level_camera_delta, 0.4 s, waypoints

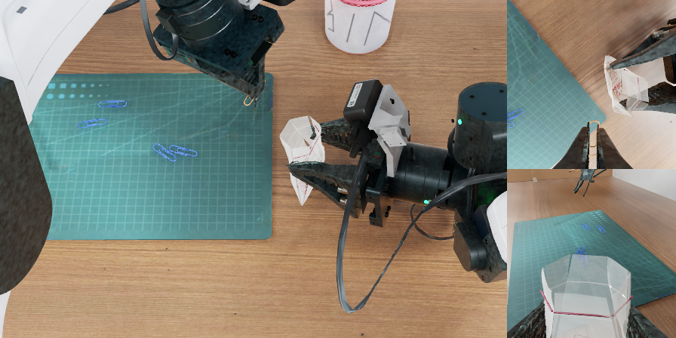R 37 645 390, -92 19 35, 36 2 93, 48. L -20 563 418, 33 94 -2, 75 -27 -61, 7. Camera 715, -3 87 50, 100 3 0

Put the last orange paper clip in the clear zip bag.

R500500500500500500495 L529507487489472492496
